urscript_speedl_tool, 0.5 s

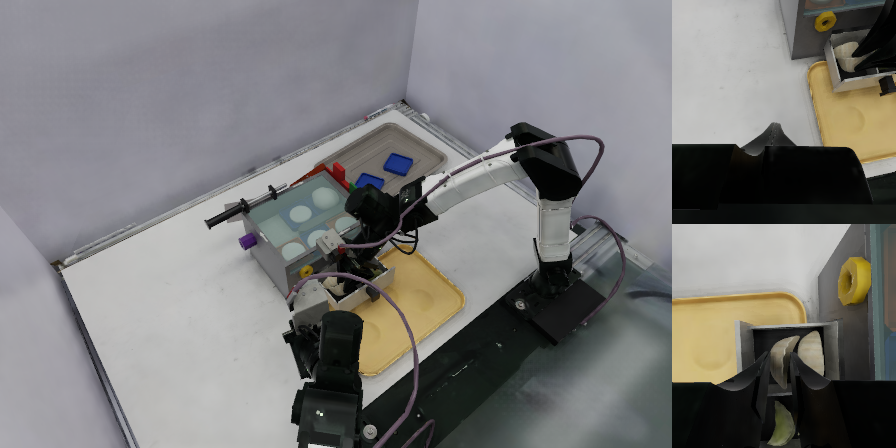R 16 828 538, -62 67 -41, -55 0 84, 21. L -56 738 360, -38 49 78, 90 0 43, 0. Camera 903, 0 76 65, 100 0 0

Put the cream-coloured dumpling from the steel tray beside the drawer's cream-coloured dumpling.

speedl(in_tool([-0.001, 0.002, 0.001, 0.01, 0.00, 0.01]), a=5) # right
rq_move(212) # right
speedl(in_tool([0.000, 0.000, 0.000, 0.00, 0.00, 0.00]), a=5) # left
rq_move(255) # left
